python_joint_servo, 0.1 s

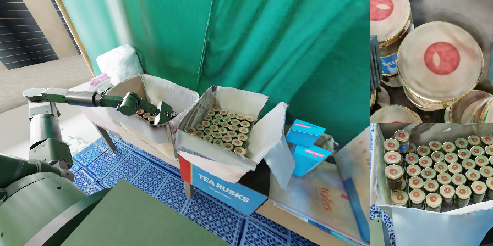R joints 45 40 -12 -99 145 56 -26, 478 -192 485, 23 80 -55, 96 -28 0, 86. L joints -18 24 25 -126 -86 32 2, 574 296 126, 42 -59 -69, -86 -49 -11, 58. Torso joints 566. Base. Head 29 40. Camera 131 30 583, 67 37 -65, 46 -89 -3
right.servo_j([0.791, 0.695, -0.215, -1.728, 2.538, 0.973, -0.462])
right.gripper.move(0.086)
left.servo_j([-0.312, 0.426, 0.437, -2.191, -1.497, 0.563, 0.030])
left.gripper.move(0.058)
torso.move(0.566)
base.move(0.000, 0.000, 0.000)
head.move(0.498, 0.699)

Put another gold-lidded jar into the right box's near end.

left.servo_j([-0.308, 0.429, 0.439, -2.187, -1.494, 0.559, 0.029])
left.gripper.move(0.057)
